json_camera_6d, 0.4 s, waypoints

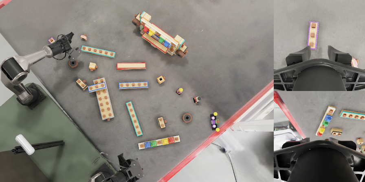R 2 342 1249, 49 -16 86, -48 -87 11, 44. L -409 -254 1476, -31 -18 94, 66 -74 8, 45. Camera 1498, 0 -14 -99
{"right": {"position": [0.002, 0.342, 1.249], "rotation": [-0.727, 0.469, 0.502, -0.484, -0.868, 0.112], "gripper": 0.044}, "left": {"position": [-0.409, -0.254, 1.476], "rotation": [-0.682, -0.645, -0.345, 0.665, -0.743, 0.077], "gripper": 0.045}}

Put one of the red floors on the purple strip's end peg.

{"right": {"position": [0.002, 0.342, 1.249], "rotation": [-0.727, 0.469, 0.501, -0.483, -0.868, 0.112], "gripper": 0.045}, "left": {"position": [-0.243, -0.221, 1.453], "rotation": [-0.929, -0.369, 0.005, 0.369, -0.929, -0.005], "gripper": 0.045}}
